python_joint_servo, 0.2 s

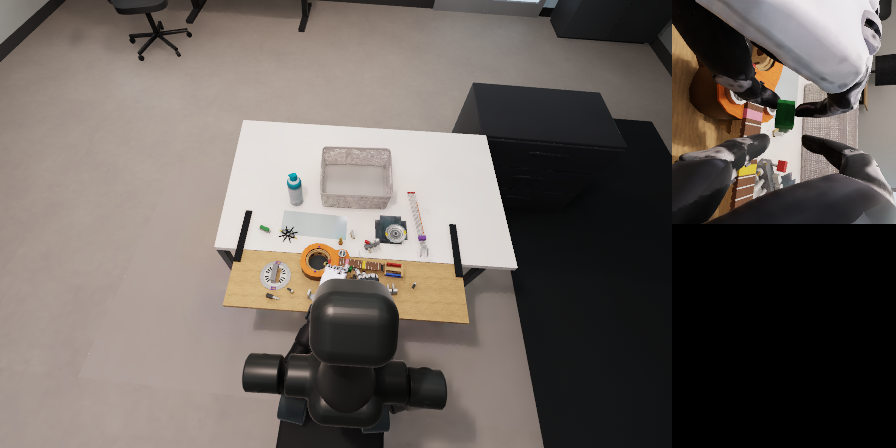R joints 0 2 26 -22 -95 10 -7, 391 -21 147, 75 50 -43, 47 7 88, 23, tips -16 95 167, -16 143 177, -33 104 137, -39 104 115, -53 104 115. L joints -3 -1 -25 -13 94 3 17, 404 6 139, 63 -61 -48, 40 -27 87, 15, tips 42 112 146, 41 157 144, 50 116 106, 63 116 91, 86 113 82. Camera -88 29 1286, 52 3 -86, 8 -100 2
right.servo_j([0.004, 0.027, 0.446, -0.382, -1.651, 0.170, -0.117])
right.gripper.move(0.023)
right.move_thumb(-0.016, 0.095, 0.167)
right.move_index(-0.016, 0.143, 0.177)
right.move_middle(-0.033, 0.104, 0.137)
right.move_ring(-0.039, 0.104, 0.115)
right.move_little(-0.053, 0.104, 0.115)
left.servo_j([-0.055, -0.009, -0.443, -0.232, 1.641, 0.060, 0.302])
left.gripper.move(0.015)
left.move_thumb(0.042, 0.112, 0.146)
left.move_index(0.041, 0.157, 0.144)
left.move_middle(0.050, 0.116, 0.106)
left.move_ring(0.063, 0.116, 0.091)
left.move_little(0.086, 0.113, 0.082)

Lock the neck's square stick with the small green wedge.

right.servo_j([0.003, 0.012, 0.423, -0.411, -1.639, 0.159, -0.074])
right.gripper.move(0.029)
right.move_thumb(-0.016, 0.096, 0.167)
left.gripper.move(0.000)
left.move_thumb(0.042, 0.111, 0.147)
